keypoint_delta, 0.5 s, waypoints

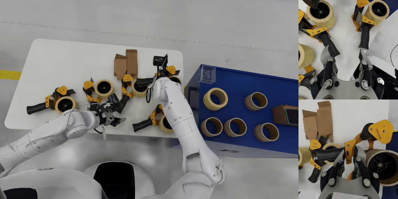R 109 791 408, -4 78 62, 100 6 -1, 24. L -75 812 211, 70 63 34, 50 -10 -86, 68. Camera 934, 7 94 34, 100 -8 0

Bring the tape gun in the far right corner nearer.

R527516448474503478424500492 L500500500502499496498500504
